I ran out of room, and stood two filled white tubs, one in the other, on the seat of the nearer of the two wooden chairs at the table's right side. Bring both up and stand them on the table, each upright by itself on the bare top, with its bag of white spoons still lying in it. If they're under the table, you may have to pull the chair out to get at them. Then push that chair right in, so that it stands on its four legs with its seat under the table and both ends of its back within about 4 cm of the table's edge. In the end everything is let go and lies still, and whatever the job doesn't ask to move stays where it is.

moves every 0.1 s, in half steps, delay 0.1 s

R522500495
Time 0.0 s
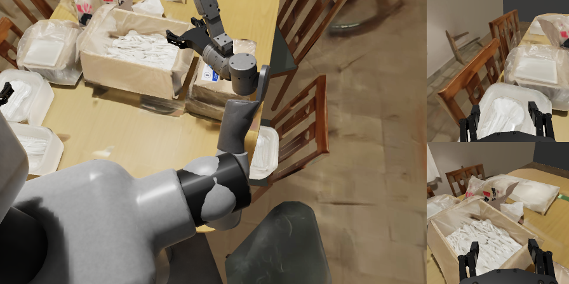C567 R483640388443527578581501559073e515667271 L346677362479528594597500522072e387670225

R543502489
R584508484
R610510475
R631512474
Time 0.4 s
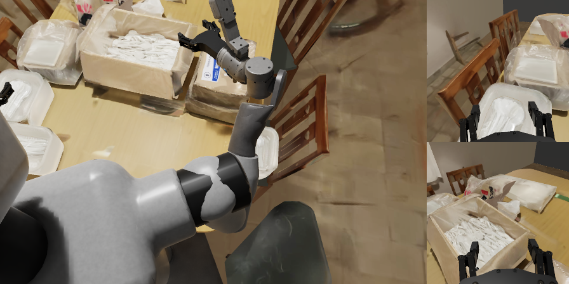C567 R497639384442526577580501560073e521666268 L346677362479528594597500522072e387670225

R638514471e576474462
R640514470e583466457
R642518470
R638514469
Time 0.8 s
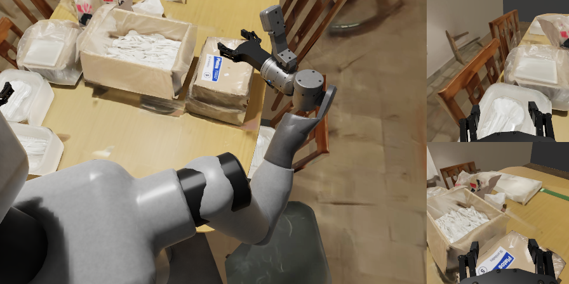C567 R524641378442526577580501560073e535660262 L346677362479528594597500522072e387670225

R638512469e570456471
R638512469e574448470
R640518468
R636514469
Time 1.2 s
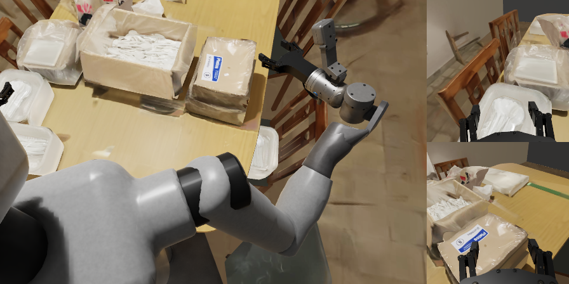C567 R551643372442526577580500560073e548651257 L346677362479528594597500522072e387670225

R636512469
R624528468492508498500e568422472
R614548466483512494500e553430473
R583554469465524490500
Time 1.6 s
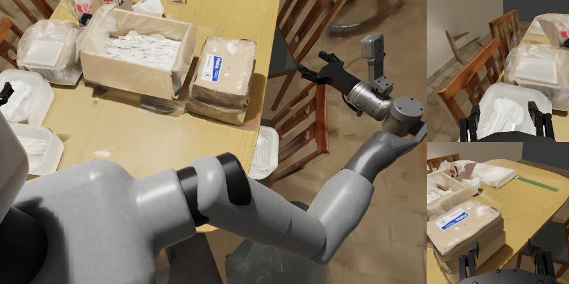C567 R575647366446530579583502556073e559640253 L346677362479528594597500522072e387670225

R557550474452538487500
R534548475450538485500e513450443
R530552474450538485500e515450458
R527562471446538484500
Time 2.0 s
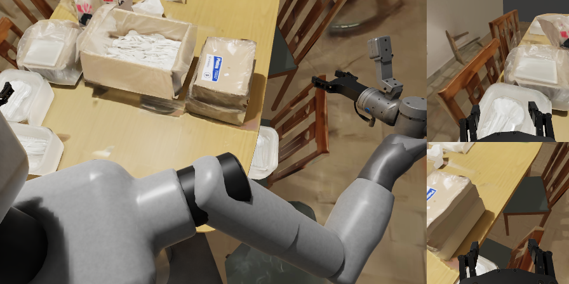C567 R586658361473561574596510527073e562631247 L346677362479528594597500522072e387670225

R524558475448538484500
R521554478452536485500
R518552482454532486500
R510536490467522491500
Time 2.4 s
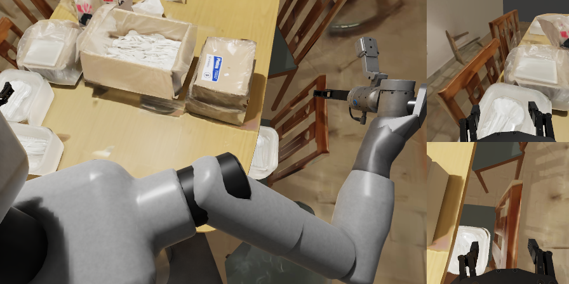C567 R592670357499585552600505495073e566624247 L346677362479528594597500522072e387670225

R512530484474514490500
R516520485485508493500
R508508492495502497500
R503502497
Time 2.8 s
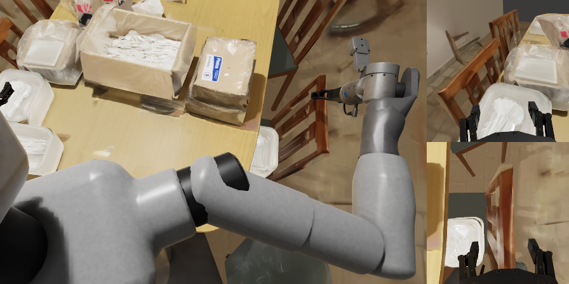C567 R593673355505590542599500489073e571614250 L346677362479528594597500522072e387670225

hold
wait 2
R499524496
R496546491
R495562487498500500493
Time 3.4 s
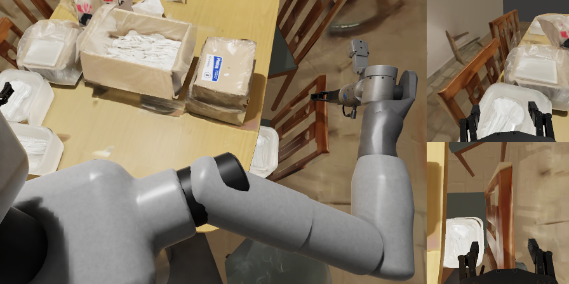C567 R593678354505590542599500488073e570614249 L346677362479528594597500522072e387670225

R494564490498502500493e501492494
R497556493500502502491e504482499
R502550490498500500495
R501542494498500500494
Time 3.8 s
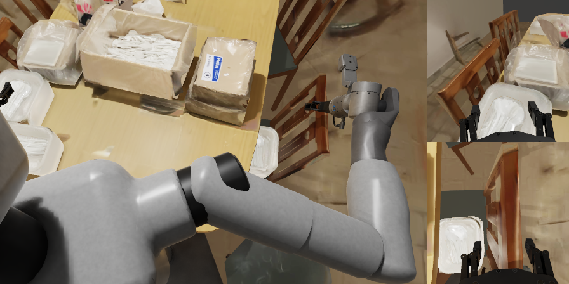C567 R592689353505590542599500488063e570614249 L346677362479528594597500522072e387670225

R500538498
R502522500500500500460e505492507
R500506500500500500460e503488503
R503500497498498498460
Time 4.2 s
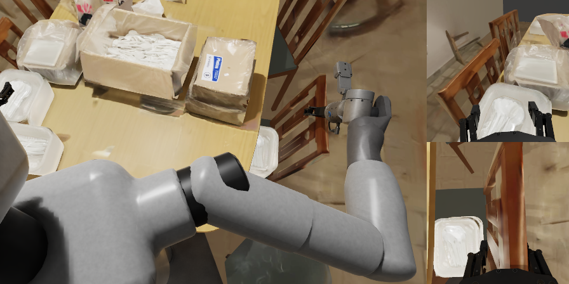C567 R593694353505590542599500487040e570614249 L346677362479528594597500522072e387670225

R496500499498498500461
R496500499498500500461
R496500499500500500461
hold
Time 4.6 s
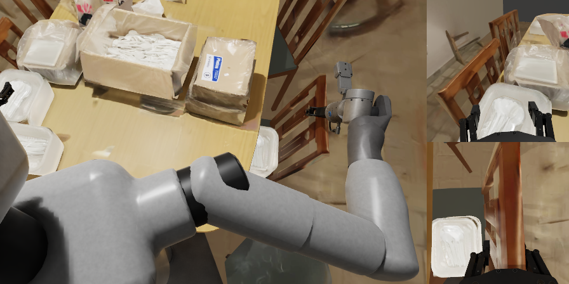C567 R593694353506591542599499487041e571613249 L346677362479528594597500522072e387670225

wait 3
R502498502498498498490
R505496505499498496490
R509494506499498494490
R515490507500500492490
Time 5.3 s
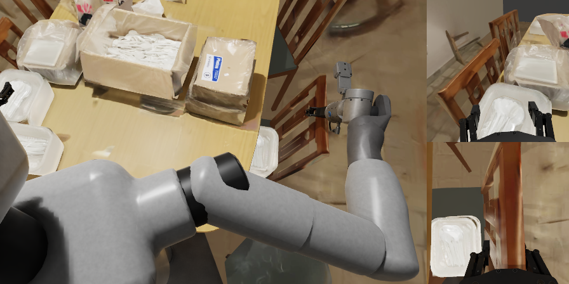C567 R593694353506591541599499488041e571613250 L346677362479528594597500522072e387670225

R521488509500500490490
R528486510500500490490e506484510
R535486510500500490490e508480510
R541486507502502490490
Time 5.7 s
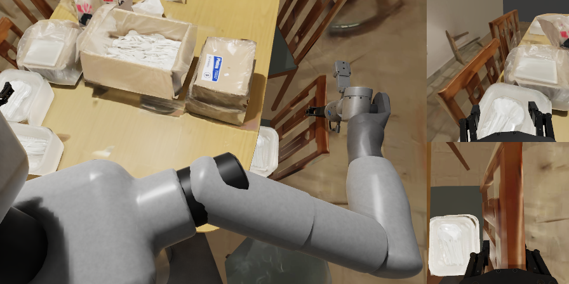C567 R593693353508592540599497489042e571612251 L346677362479528594597500522072e387670225

R544484506504502493490
R548484505504502493490
R548484505502502490490
R546484504502502492490
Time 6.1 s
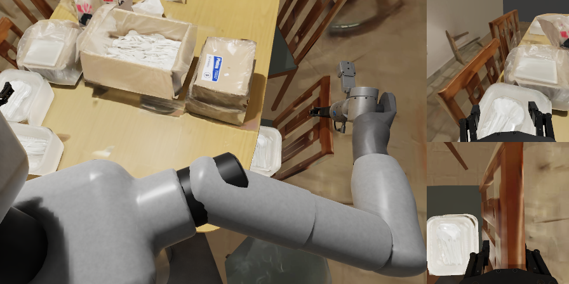C567 R597693352508591540599496489042e572610252 L346677362479528594597500522072e387670225

R544484506504502493490
R546484504504504493490e500506500
R546482504504504493490e500508502
R544484506504504493490
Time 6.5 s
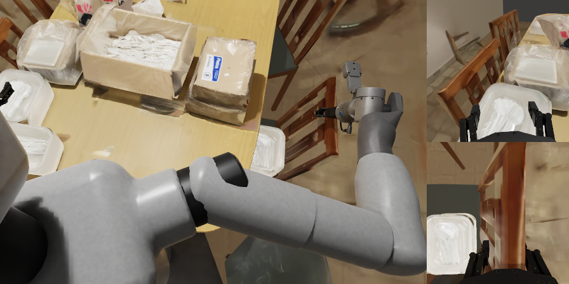C567 R601693351508592539599496489042e572609252 L346677362479528594597500522072e387670225

R544484506504502493490
R544484506504502493490
R544482506504502493490
R546482506504502493490
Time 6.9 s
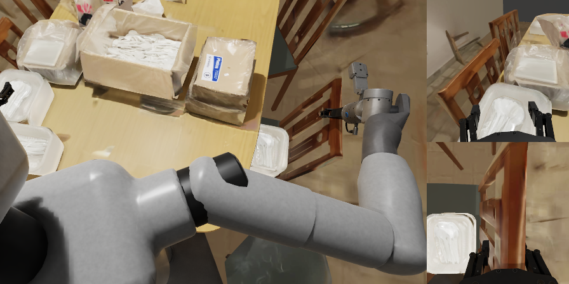C567 R605693351508591540599496489043e572609253 L346677362479528594597500522072e387670225

R546482506504502493490e499508504
R546482506504502493490e499512504
R541482507503502495490
R539482507503502495490
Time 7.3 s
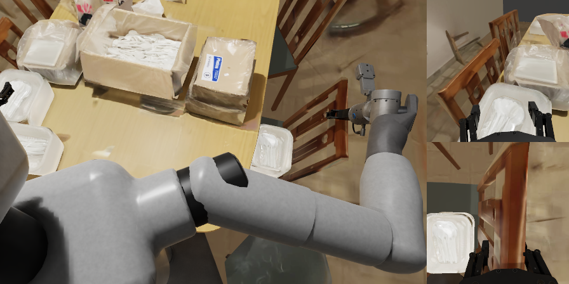C567 R610692350508592539599496489043e573609254 L346677362479528594597500522072e387670225

R539482507504502493490
R543482508504502493490
R541480507504502493490
R539480509504502493490e499512504
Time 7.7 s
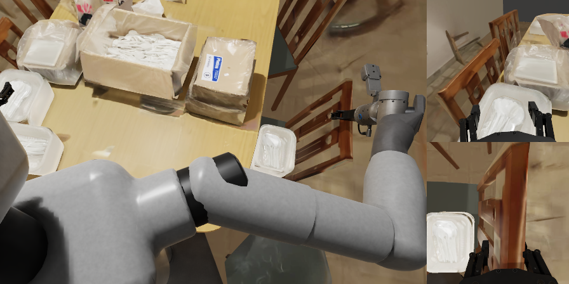C567 R614692349508592539599496488043e573609255 L346677362479528594597500522072e387670225

R535482510506500493490e497514503
R530482511505502495490
R531484509505502495490
R533484509503502495490
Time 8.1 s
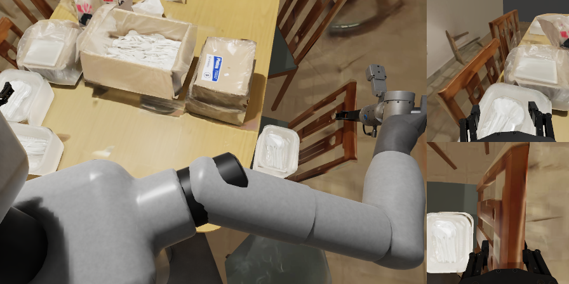C567 R616692349508592539599496488044e573610255 L346677362479528594597500522072e387670225

R528484510504500493490
R522484511504500493490
R518484510503500495490
R518484510503502495490
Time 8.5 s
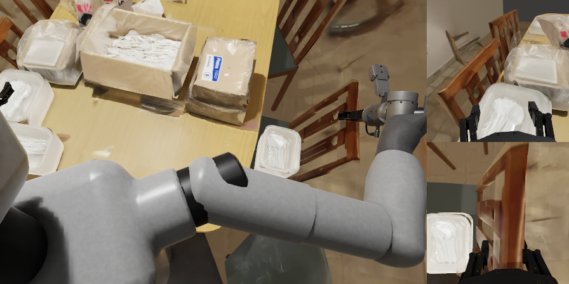C567 R618691349509592539599496489044e573610256 L346677362479528594597500522072e387670225

R518484510503502495490e498508500
R518484510503502495490
R516484512505500495490
R516486510505500495490
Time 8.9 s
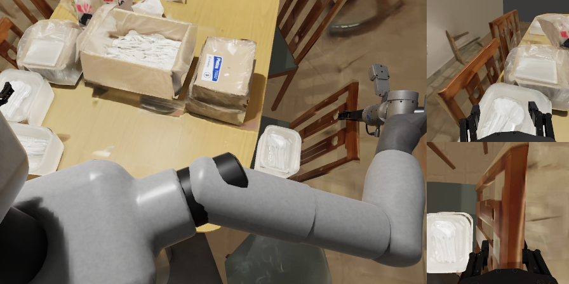C567 R618691349509592539599495489044e573610256 L346677362479528594597500522072e387670225

R516486510505502495490
R516486510503502495490
R516486510503500495490
R516486510503500495490
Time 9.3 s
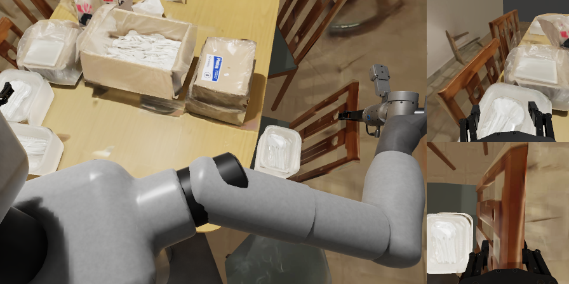C567 R618691349509591540599495489044e572611255 L346677362479528594597500522072e387670225

R516486510503500495490
R516486510503502495490
R521486505503512495490
R527486500503524495490
R528486496503522495490
R524488493503516497490
R525490499503508497490
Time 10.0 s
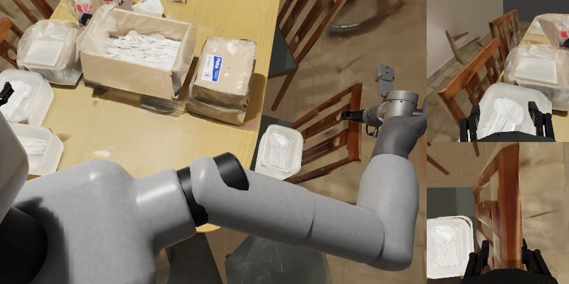C567 R620690347514591538597495475043e572614255 L346677362479528594597500522072e387670225

R528490504501500494490
R528492510501490494490e511470517
R530492513501484494490e513464523
R529494509499484494490
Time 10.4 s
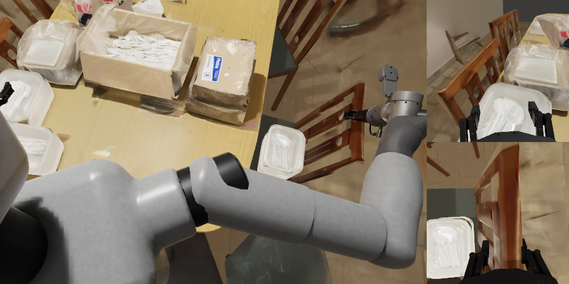C567 R623690349512591540598495482043e573611256 L346677362479528594597500522072e387670225

R530494505499488494490
R529496500501496496490
R528496496501504496490
R526494492501512496490
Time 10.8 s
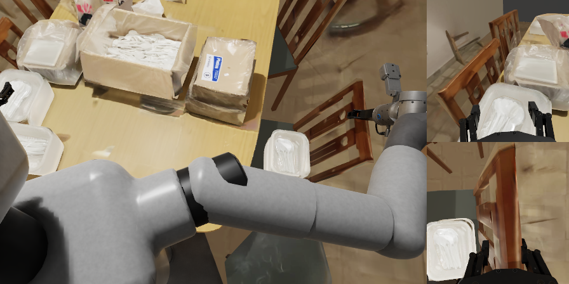C567 R625690349510591541599495487043e573609259 L346677362479528594597500522072e387670225

R527494488499518496490e494524490
R526496485501522496490e493528486
R521496488501520496490
R519496490501514496490
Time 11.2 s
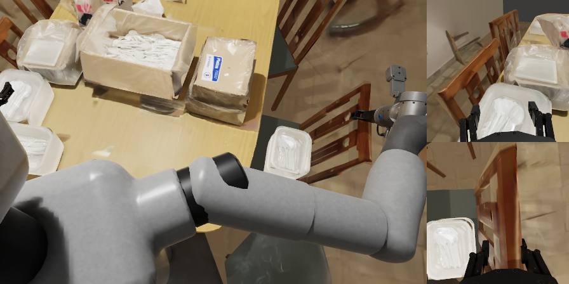C567 R628690347516591539596495474043e573612258 L346677362479528594597500522072e387670225

R520498492501508496490
R522498495499500496490
R523498497498492498490
R522498501499486496490
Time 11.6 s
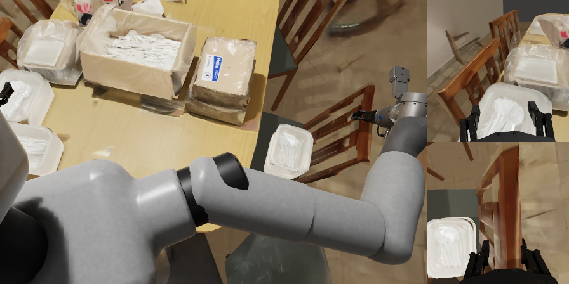C567 R629689347514591540597496475042e573612258 L346677362479528594597500522072e387670225

R521498505499484496490
R521498505497486495490
R520498502497488495490
R519500498499496496490
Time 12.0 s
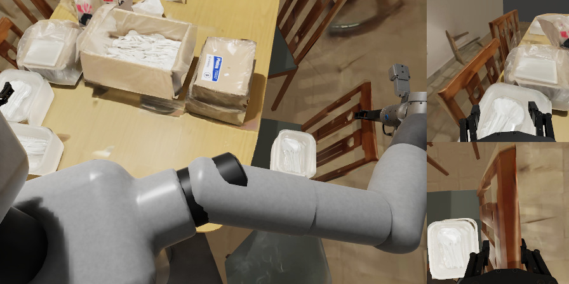C567 R630689349510591541599495487042e574609261 L346677362479528594597500522072e387670225

R518500494499504496490
R516500491499512496490
R515500487501518496490
R514498485501520496490
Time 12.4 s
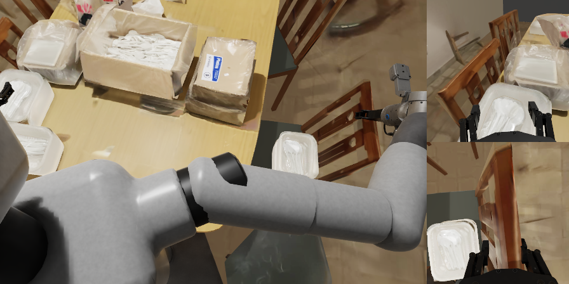C567 R631689349513590541598494481044e574609261 L346677362479528594597500522072e387670225

R515500481498520498490
R511500486498514498490
R508500492500508498490
R506500499500500500490
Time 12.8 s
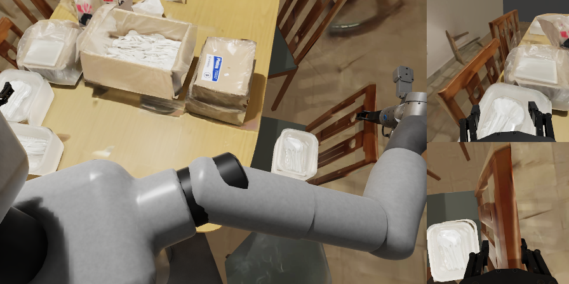C567 R632689347518590539596493472044e573612259 L346677362479528594597500522072e387670225

R507500504498494500490
R507500504498494498490
R507500504498494498490
R507500504498492498490
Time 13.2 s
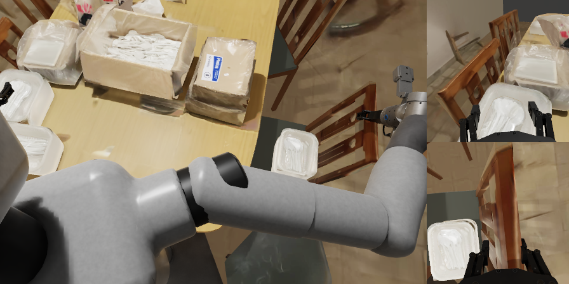C567 R632689347515591540597494476042e573611260 L346677362479528594597500522072e387670225

R507500504498494498490
R507500504
R508500502
R506500499
